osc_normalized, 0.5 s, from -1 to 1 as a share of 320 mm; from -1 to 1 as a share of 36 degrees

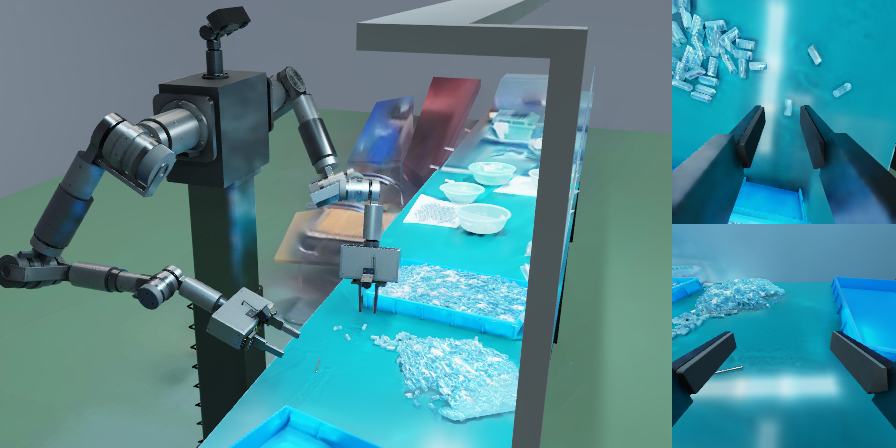R 368 -412 112, 93 0 -37, 0 -100 -1, 80. L 453 -87 58, 4 -28 -96, -99 -13 0, 28. Camera 946 -1678 893, -32 88 -34, 94 34 0

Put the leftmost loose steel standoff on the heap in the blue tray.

[0.000, 0.000, 0.000, 0.000, 0.000, 0.000, -1.00, 0.002, -0.043, -0.038, -0.012, -0.012, -0.012, 0.30]
